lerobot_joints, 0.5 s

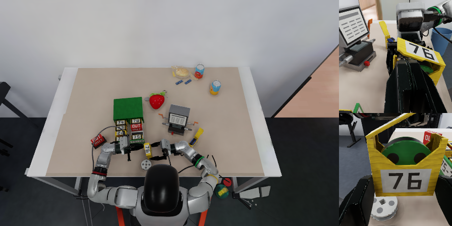R joints -52 -33 55 13 49 -4 56, 244 79 100, -19 97 -12, 98 19 -2, 62. L joints -14 57 3 -8 -52 11 -71, 255 116 156, 21 -97 -9, -98 -21 0, 0. Camera -108 -15 1107, 51 1 -86, 5 -100 2
{"right_j1.pos": -51.9, "right_j2.pos": -33.0, "right_j3.pos": 55.1, "right_j4.pos": 13.4, "right_j5.pos": 49.1, "right_j6.pos": -3.8, "right_j7.pos": 55.8, "right_grip.pos": 74, "left_j1.pos": -13.9, "left_j2.pos": 57.0, "left_j3.pos": 2.7, "left_j4.pos": -7.7, "left_j5.pos": -52.2, "left_j6.pos": 11.0, "left_j7.pos": -71.4, "left_grip.pos": 0}

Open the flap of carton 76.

{"right_j1.pos": -51.9, "right_j2.pos": -33.0, "right_j3.pos": 55.1, "right_j4.pos": 13.4, "right_j5.pos": 49.1, "right_j6.pos": -3.7, "right_j7.pos": 55.9, "right_grip.pos": 70, "left_j1.pos": 1.0, "left_j2.pos": 65.1, "left_j3.pos": 16.6, "left_j4.pos": -24.4, "left_j5.pos": -65.0, "left_j6.pos": 15.1, "left_j7.pos": -64.4, "left_grip.pos": 1}
